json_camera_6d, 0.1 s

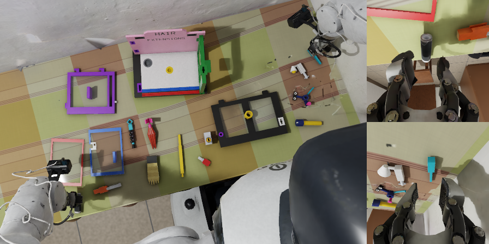R 451 -242 1149, 11 22 97, 79 -61 5, 36. L -359 257 1108, 2 25 97, 100 -7 0, 36. Camera 1185, -1 -8 -100
{"right": {"position": [0.451, -0.242, 1.149], "rotation": [-0.605, -0.757, 0.245, 0.788, -0.614, 0.048], "gripper": 0.036}, "left": {"position": [-0.359, 0.257, 1.108], "rotation": [-0.065, -0.965, 0.255, 0.998, -0.067, 0.000], "gripper": 0.036}}

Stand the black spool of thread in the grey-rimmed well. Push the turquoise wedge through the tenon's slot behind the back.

{"right": {"position": [0.451, -0.243, 1.156], "rotation": [-0.604, -0.759, 0.245, 0.789, -0.613, 0.047], "gripper": 0.037}, "left": {"position": [-0.359, 0.257, 1.119], "rotation": [-0.055, -0.966, 0.254, 0.998, -0.057, 0.000], "gripper": 0.036}}
